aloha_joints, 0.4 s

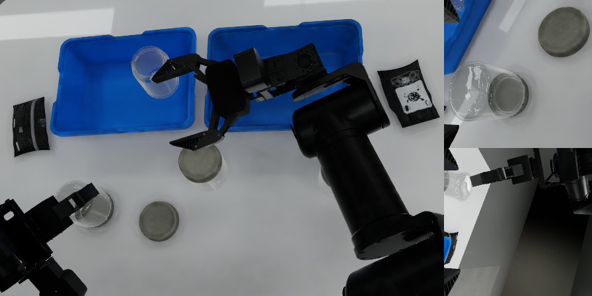R joints -26 -20 30 -65 -18 -29 83, 390 30 257, -25 96 -9, 92 27 28, 100. L joints -47 70 -108 -141 -80 36 -72, 273 205 137, 45 8 -89, -50 85 -18, 100. Camera 148 -190 841, 30 17 -94, 3 -99 -16
[-0.820, 1.229, -1.888, -2.456, -1.404, 0.634, -1.263, 1.00, -0.458, -0.349, 0.528, -1.131, -0.321, -0.508, 1.447, 1.00]

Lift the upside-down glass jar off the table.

[-0.824, 1.195, -1.967, -2.396, -1.580, 0.456, -1.366, 0.99, -0.472, -0.371, 0.573, -1.127, -0.349, -0.518, 1.424, 1.00]
